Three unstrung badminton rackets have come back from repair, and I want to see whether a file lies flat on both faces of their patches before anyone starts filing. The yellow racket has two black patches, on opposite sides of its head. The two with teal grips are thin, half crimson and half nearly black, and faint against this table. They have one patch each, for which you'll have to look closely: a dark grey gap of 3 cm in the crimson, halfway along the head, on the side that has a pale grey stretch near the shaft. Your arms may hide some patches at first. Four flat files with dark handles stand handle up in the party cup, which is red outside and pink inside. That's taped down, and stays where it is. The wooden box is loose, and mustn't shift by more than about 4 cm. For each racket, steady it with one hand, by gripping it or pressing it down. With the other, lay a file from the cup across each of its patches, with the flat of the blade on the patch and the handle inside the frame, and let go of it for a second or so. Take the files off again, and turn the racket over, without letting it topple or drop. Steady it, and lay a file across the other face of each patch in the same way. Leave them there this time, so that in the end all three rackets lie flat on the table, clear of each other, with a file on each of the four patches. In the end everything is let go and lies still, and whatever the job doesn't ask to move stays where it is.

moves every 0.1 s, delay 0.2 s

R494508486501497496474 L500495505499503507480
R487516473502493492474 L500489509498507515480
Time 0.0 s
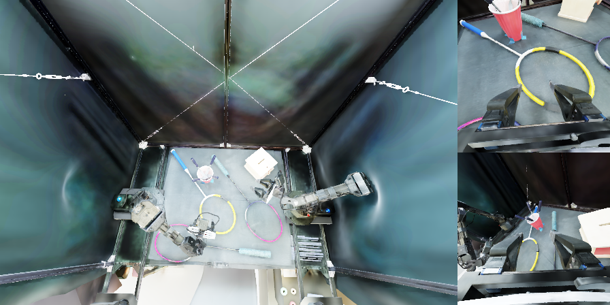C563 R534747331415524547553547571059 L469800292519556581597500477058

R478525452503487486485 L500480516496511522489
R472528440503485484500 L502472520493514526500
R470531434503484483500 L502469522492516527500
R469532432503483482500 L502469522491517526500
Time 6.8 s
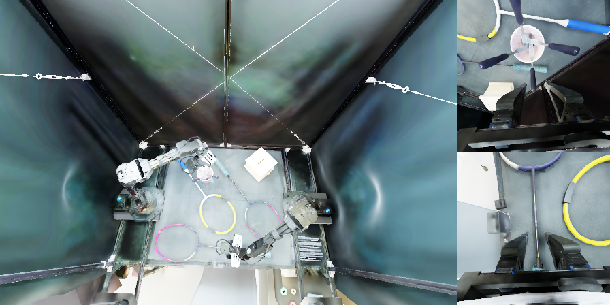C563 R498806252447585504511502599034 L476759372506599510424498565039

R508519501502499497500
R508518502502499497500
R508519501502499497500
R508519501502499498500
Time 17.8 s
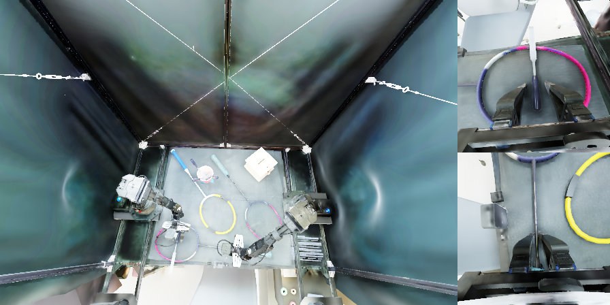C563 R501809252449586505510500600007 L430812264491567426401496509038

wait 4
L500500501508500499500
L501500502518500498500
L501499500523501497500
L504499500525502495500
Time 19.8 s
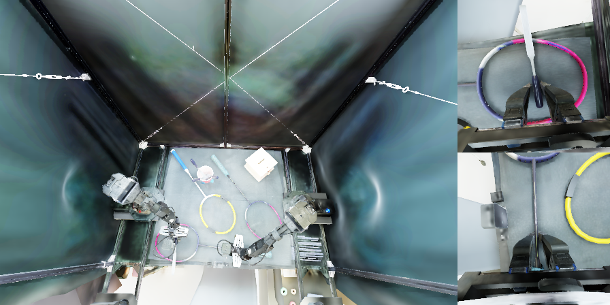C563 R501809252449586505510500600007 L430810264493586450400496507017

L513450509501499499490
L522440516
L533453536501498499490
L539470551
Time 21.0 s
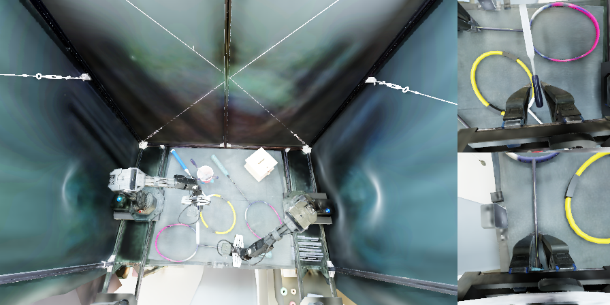C563 R501809252449586505510500600007 L465790307497587452400497500017

L571511521501498500490
L573510515501497500490
L574512509501497500490
L576510507
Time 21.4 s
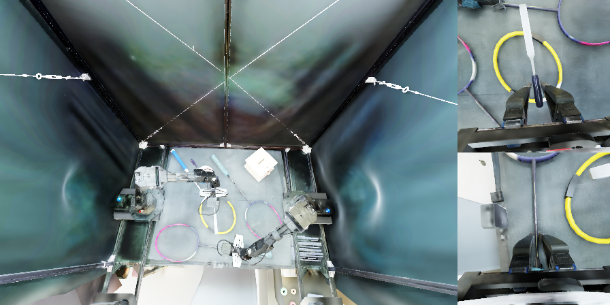C563 R501809252449586505510500600007 L489795316498588452400496497017

L573514504501498499490
L570517501501498499490
L548520498
L526523495
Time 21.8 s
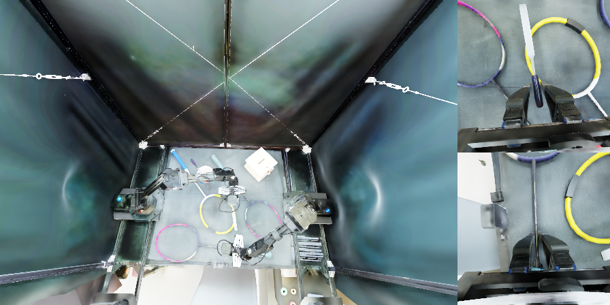C563 R501809252449586505510500600007 L515802320500588453400495492017

L512517494
L507512494
L506502494
L505496494
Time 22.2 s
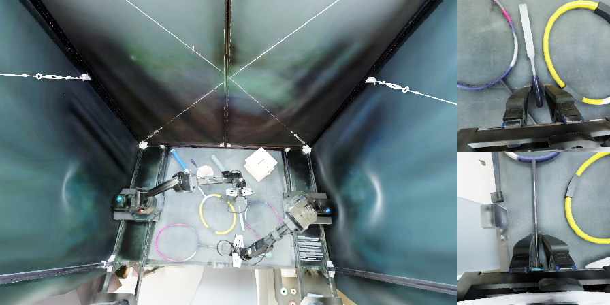C563 R501809252449586505510500600007 L520811321499588453401494491017

R500484502503500500494 L504496493
R501468504506500499494 L504496494
R500460509518499500494 L503497493
R499459508527498501494 L502497495
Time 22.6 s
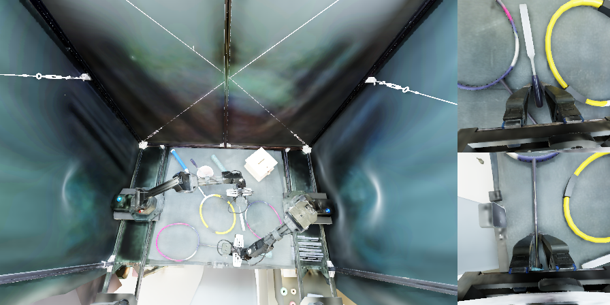C563 R502806255452587512510492599007 L521811320500588453400495491017

R501461508534496501494 L501496496500501499517
R501464510536495500494 L501496498500501499517
R501468513538496499494 L500497500500500500513
R500469516538497500494 L500497501
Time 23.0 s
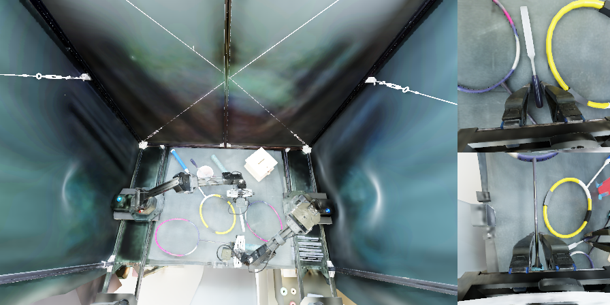C563 R503795260452579539506458591007 L521811319500588453400496493031

R501470516538497500494 L499482501
R501470516538496500494 L500466501
R501470516538496500494 L495450496494491507505
R500470516538496501494 L490441493489483515505
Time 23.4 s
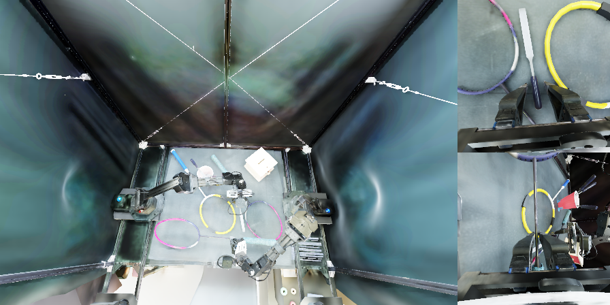C563 R505786268453551572500418557007 L520807318497588452401492491033

R501469516539496501494 L484441491485479520500
R502470517539496500494 L481442492484478521500
R503472516539496500494 L479444493484478522500
R504472516539496500494 L479443492484478521500
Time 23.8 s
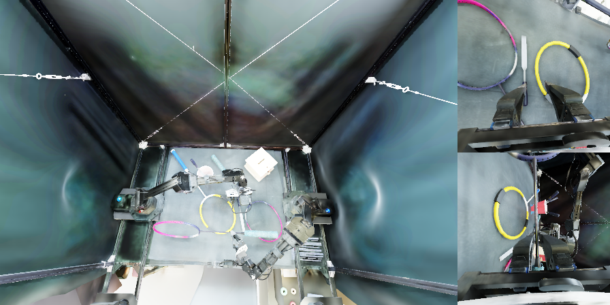C563 R506778275451519585496402520007 L514793313490578438409467474037

R503475514534496500494 L476446489484478521500
R502478513529497500494 L472450487484477522500
R501487508518499500494 L467456484483477522500
R500494503509499501494 L465460482483477522500
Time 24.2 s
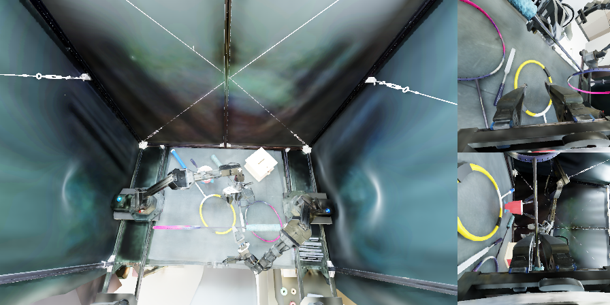C563 R507770280447484583493403477007 L502775306489559420437434460037

R499497500503499501494 L462469480483477522500
R499498500 L460478478483477523500
R499498500 L459492476483476524500
L459500476483476524500
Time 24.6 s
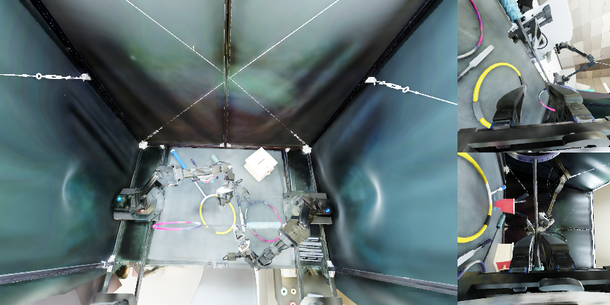C563 R507770281447480582493404473007 L488766297498540408470412462037

L468505476486480520500
L476507476489484516500
L487505484494490509500
L493502491497496504500
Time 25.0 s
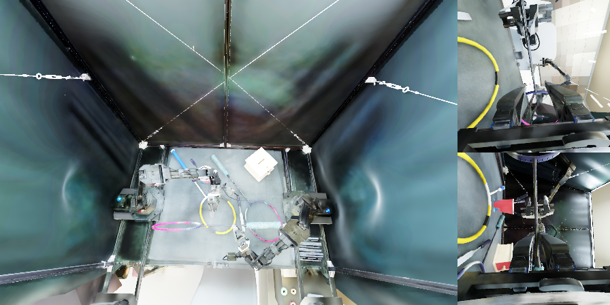C563 R507769281446479582494404472007 L478767289511528405497404472037

L497501497
L497501499
L497500499
L497500499
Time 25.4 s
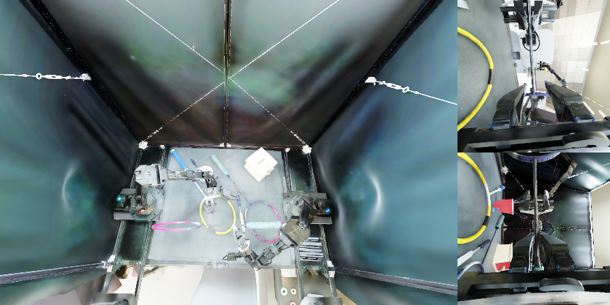C563 R507769281446479582494404472007 L477767287514526404500404474037

hold
hold
hold
hold
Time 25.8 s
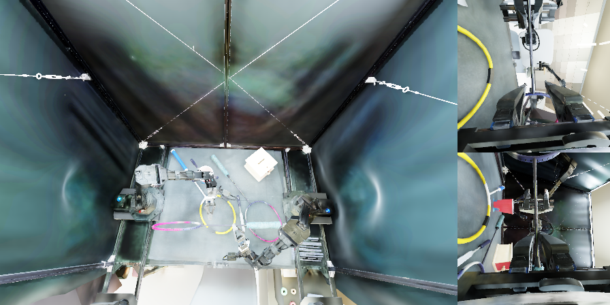C563 R507769281446479582494404472007 L476767287514526404501403474037

L502507491499501498500
L504513481499503495500
L504515477500503496500
L503515478
L503512484
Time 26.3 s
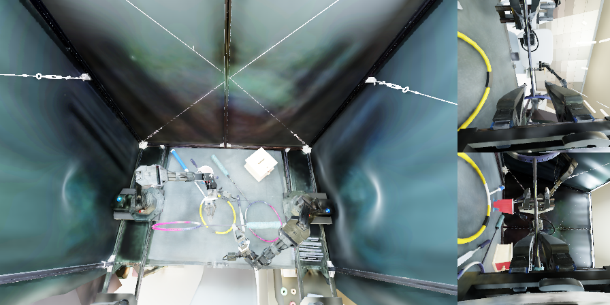C563 R507769281446479582494404472007 L477768282513524404496403475037

L502511486
L501510491
L501508496
L500508499
